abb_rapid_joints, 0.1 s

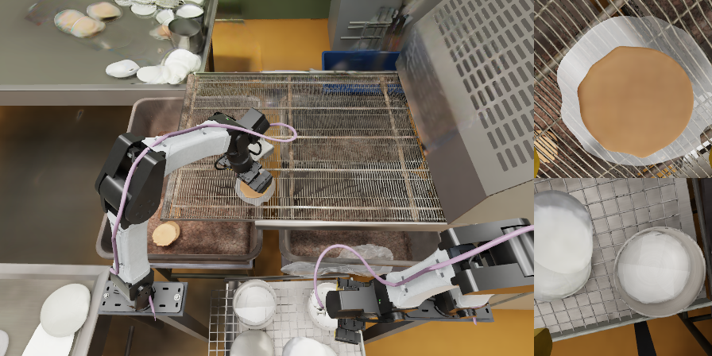R joints 96 99 23 2 4 13, -12 -128 -71, 4 27 -96, 99 -13 1, 94. L joints -37 114 84 -51 0 1, 325 121 61, 14 -10 -99, -62 -78 -1, 94. Camera -160 38 845, 52 3 -85, 2 -100 -2
T_ROB_R: MoveAbsJ [95.5,99.0,22.7,1.9,3.8,12.6], vmax, fine, tool0;
T_ROB_R: g_MoveTo 93.6;
T_ROB_L: MoveAbsJ [-37.3,113.5,84.2,-50.6,0.0,1.2], vmax, fine, tool0;
T_ROB_L: g_MoveTo 93.6;

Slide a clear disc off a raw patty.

T_ROB_R: g_MoveTo 94.0;
T_ROB_L: MoveAbsJ [-37.7,114.0,83.3,-49.0,0.0,0.9], vmax, fine, tool0;
T_ROB_L: g_MoveTo 94.0;
